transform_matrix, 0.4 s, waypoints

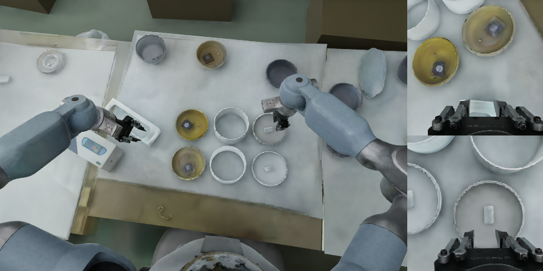R 539 -178 85, 0 0 -100, 96 27 0, 34. L 430 329 148, 12 -34 -93, -88 40 -26, 37. Camera 142 13 1132, 30 8 -95, 11 -99 -5
right matrix: -0.269 0.963 -0.002 0.539 0.963 0.269 -0.003 -0.178 -0.003 -0.003 -1.000 0.085; gripper: 0.034
left matrix: -0.458 -0.881 0.118 0.430 -0.852 0.397 -0.342 0.329 0.254 -0.257 -0.932 0.148; gripper: 0.037

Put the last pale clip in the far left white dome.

right matrix: -0.273 0.962 0.002 0.509 0.962 0.273 0.002 -0.239 0.002 0.002 -1.000 0.143; gripper: 0.035
left matrix: -0.458 -0.881 0.119 0.429 -0.852 0.397 -0.342 0.329 0.254 -0.258 -0.932 0.147
